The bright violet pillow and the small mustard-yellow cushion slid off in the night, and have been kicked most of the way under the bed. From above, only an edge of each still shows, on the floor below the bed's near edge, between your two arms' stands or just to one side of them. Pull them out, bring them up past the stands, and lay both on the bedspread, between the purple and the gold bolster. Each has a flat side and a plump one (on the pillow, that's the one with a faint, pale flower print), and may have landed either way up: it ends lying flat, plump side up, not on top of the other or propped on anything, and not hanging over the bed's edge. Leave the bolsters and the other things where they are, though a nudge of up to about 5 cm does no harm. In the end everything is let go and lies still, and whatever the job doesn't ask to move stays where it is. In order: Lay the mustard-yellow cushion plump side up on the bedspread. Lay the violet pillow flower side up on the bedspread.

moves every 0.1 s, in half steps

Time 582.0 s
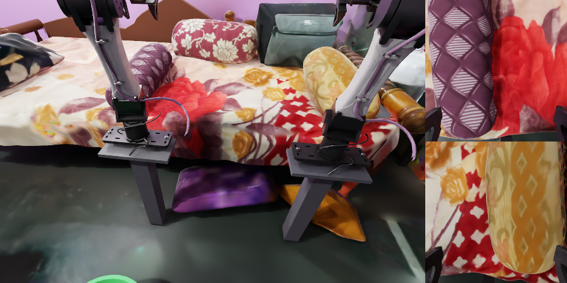C540 R604537430506587549599500488090 L443538448507588547599499487090

R524508496498508504500
R547516489497518508500
R588530477496532517500
R610542471494540525500
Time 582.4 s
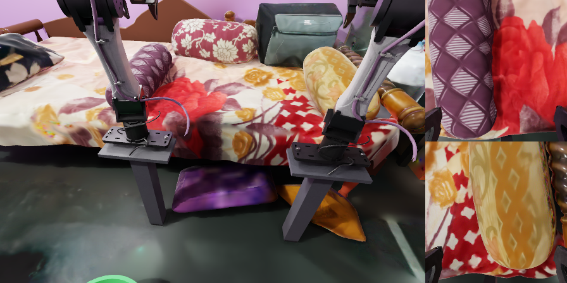C540 R614539427510588546596503473090 L443538448507588547599499487090

R625554461499544530500
R628556457501544532500
R626558449507542531500
R626554449513540531500
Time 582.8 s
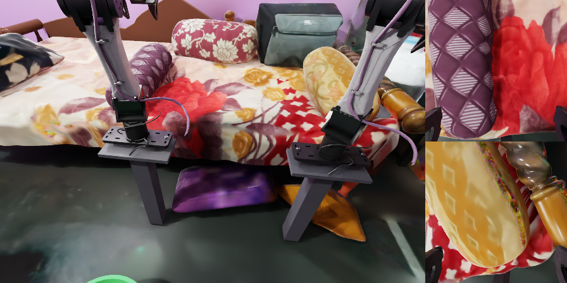C540 R638548417510591541581516444090 L443538448507588547599499487090

R621558442517540528500
R618560438521538528500
R614564432523538528500
R611564428527536525500
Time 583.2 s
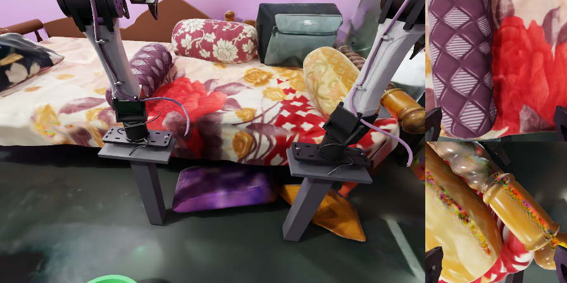C540 R659559403508589544559531426090 L443538448507588547599499487090

R605570423528536523500
R599570422532534521500
R584580419532532521500
R572590416534530521500
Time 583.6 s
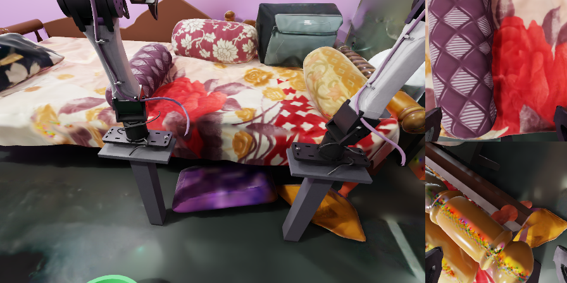C540 R674574386508585552535546418090 L443538448507588547599499487090

R550602417534524519500
R530612417532520519500
R502624425532514519500
R485632431532512519500
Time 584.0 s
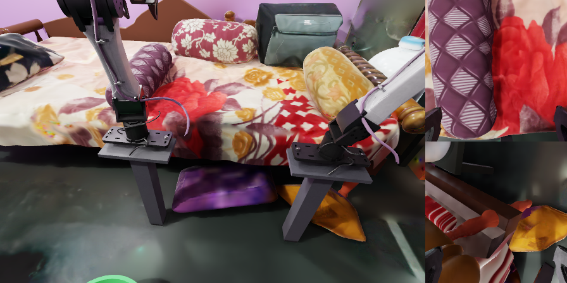C540 R680594369506579560516559421090 L443538448507588547599499487090

R468638443532508515500
R459638448529508513500
R448640459529506511500
R444640465527506509500
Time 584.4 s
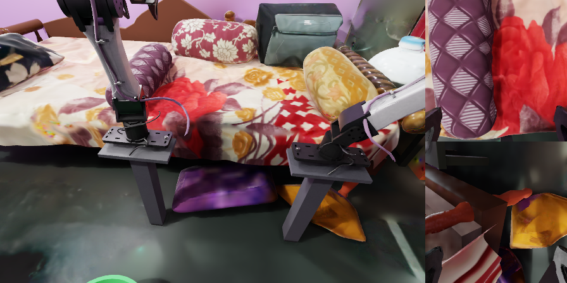C540 R672618359503573569504569427090 L443538448507588547599499487090

R435642474527506507500
R430642481525506506500
R425640490522506504500
R421638494520508502500
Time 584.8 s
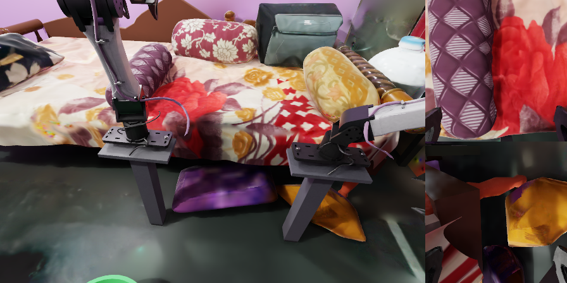C540 R660643354501566575496575434090 L443538448507588547599499487090

R418638502518508500500
R414636507518510498500
R411636511516510496500
R407634513512512497500
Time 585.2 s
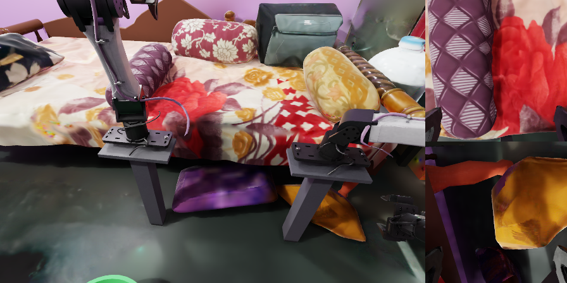C540 R646666354504562579490579439090 L443538448507588547599499487090

R407632517508512495500
R409630519505512493500
R410626521501510494500
R410620525497510494500
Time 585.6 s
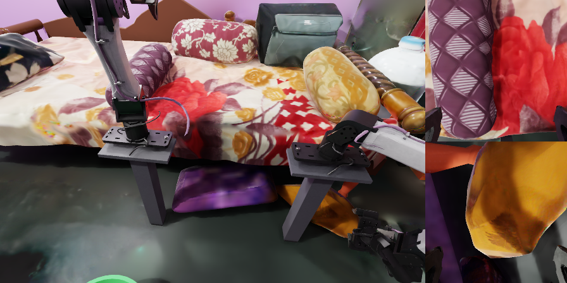C540 R632688356513561579486580441090 L443538448507588547599499487090

R424596526495508494500
R434574527498506496500
R462542518
R479516512
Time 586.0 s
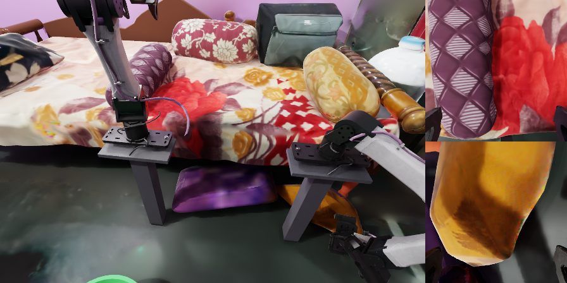C540 R624700358518563575485578439090 L443538448507588547599499487090

R487498513
R487492515506498503500
R486490518509498505500
R486490520509498505500
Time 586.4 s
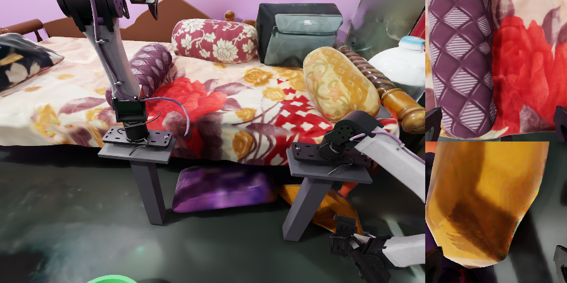C540 R624701357518564574487577437090 L443538448507588547599499487090

R486488520509498505500
R486490518509498505500
R487490515509500505500
R489494513506500503500
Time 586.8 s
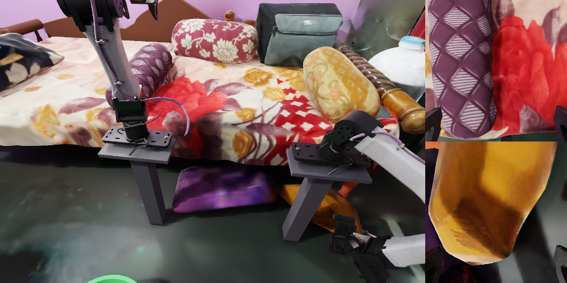C540 R623700358517563576486578439090 L443538448507588547599499487090

R493496509
R496498504
R500500502
hold
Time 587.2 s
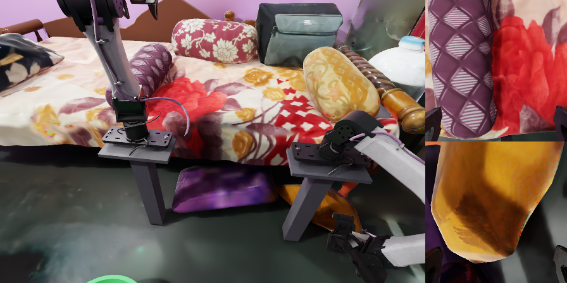C540 R622700359516562577486579440090 L443538448507588547599499487090

hold
R504520516508510497500
R507542531514520497500
R511550547518526494500
R517544553518528494500
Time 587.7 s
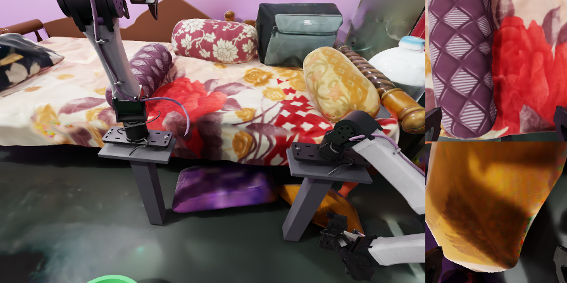C540 R620706366521556580481583447090 L443538448507588547599499487090

R535524545511522493500
R552514535503516490500
R557506530497512488500
R556502533497512490500
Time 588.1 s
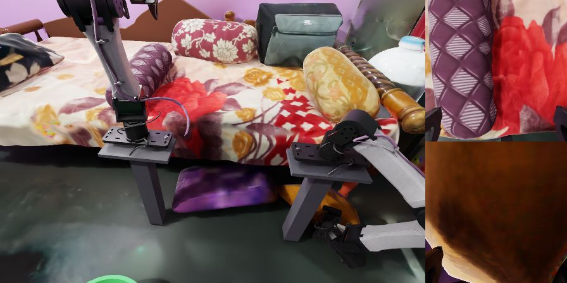C540 R621709376523554581479584450090 L443538448507588547599499487090

R552500521497514490460
R555498510499514488460
R556494500502514484460
R575504484497508472460
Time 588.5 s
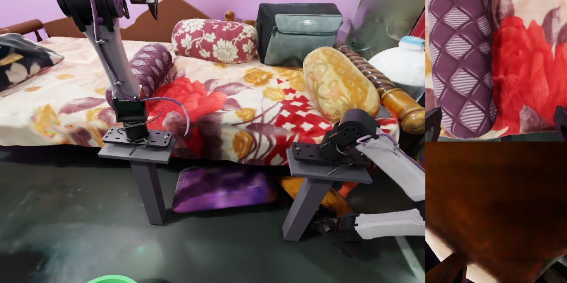C540 R616707382520553582465582455044 L443538448507588547599499487090

R581504470492504465460
R594516456484500457462
R593522450479498456468
R608532437473496450471
